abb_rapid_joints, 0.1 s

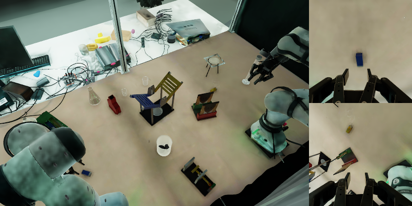R joints -24 -64 -6 -169 20 99 15, 227 -535 294, 11 40 -91, -70 -61 -36, 40. L joints -11 4 25 -149 -17 128 -13, 324 573 79, -33 -31 -89, 66 -75 1, 51. Camera -189 381 1154, 52 -29 -80, -49 -87 0
T_ROB_R: MoveAbsJ [-24.0,-64.0,-5.9,-168.8,20.0,98.6,15.2], vmax, fine, tool0;
T_ROB_R: g_MoveTo 39.6;
T_ROB_L: MoveAbsJ [-11.0,3.7,24.9,-148.8,-16.5,127.9,-12.9], vmax, fine, tool0;
T_ROB_L: g_MoveTo 50.6;

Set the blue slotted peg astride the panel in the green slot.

T_ROB_R: g_MoveTo 39.8;
T_ROB_L: MoveAbsJ [-10.7,7.4,25.0,-144.8,-16.6,127.9,-12.6], vmax, fine, tool0;
T_ROB_L: g_MoveTo 49.9;
